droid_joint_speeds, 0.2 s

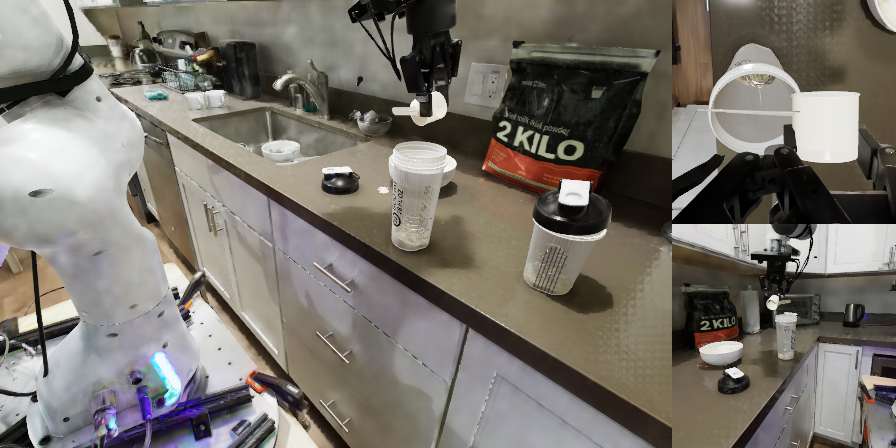R joints -28 -15 18 -127 0 121 76, 510 -99 249, 13 -11 -99, 99 8 12, 45. Camera -22 -468 387, 56 66 -51, 76 -65 -1

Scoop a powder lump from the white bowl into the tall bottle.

[0.12, 0.47, 0.00, 0.18, 0.45, 0.37, -0.13, 0.95]
